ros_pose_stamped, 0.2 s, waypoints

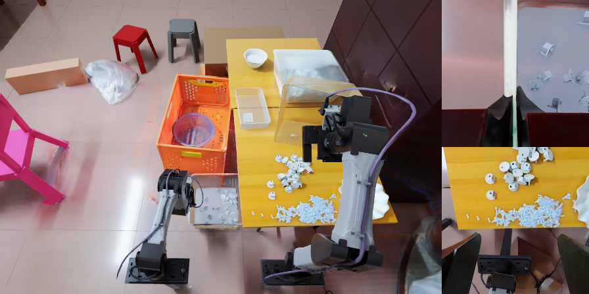R 276 -273 812, 51 0 -86, 2 -100 1, 87. L 404 178 122, 63 -10 -77, 2 -99 15, 3. Camera -114 28 1449, 55 -1 -84, 1 -100 2
right_pose: {position: {x: 0.2763, y: -0.2733, z: 0.8115}, orientation: {x: 0.964, y: 0.011, z: 0.264, w: 0.001}}
right_gripper: {position: 0.0870}
left_pose: {position: {x: 0.4044, y: 0.1780, z: 0.1218}, orientation: {x: 0.939, y: 0.034, z: 0.335, w: 0.066}}
left_gripper: {position: 0.0030}

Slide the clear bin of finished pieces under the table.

right_pose: {position: {x: 0.2762, y: -0.2732, z: 0.8116}, orientation: {x: 0.964, y: 0.011, z: 0.264, w: 0.001}}
left_pose: {position: {x: 0.4220, y: 0.1539, z: 0.1327}, orientation: {x: 0.937, y: 0.050, z: 0.340, w: 0.061}}
left_gripper: {position: 0.0000}
